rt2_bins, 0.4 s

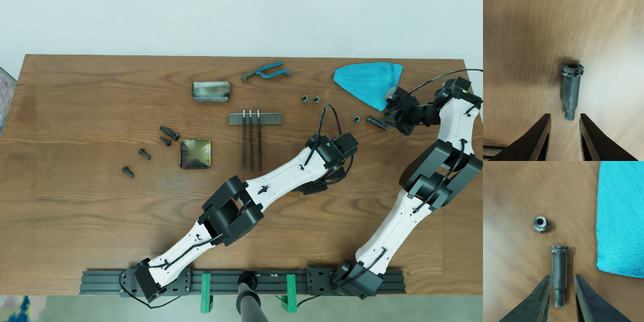R 488 -441 56, 37 44 -82, 83 -55 8, 20. L 275 -165 57, 4 -3 -100, -97 -24 -4, 26. Camera 33 34 909, 34 -2 -94, 0 -100 2

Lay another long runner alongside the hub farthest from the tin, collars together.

0 128 128 128 128 128 128 199 128 128 128 128 129 128 181
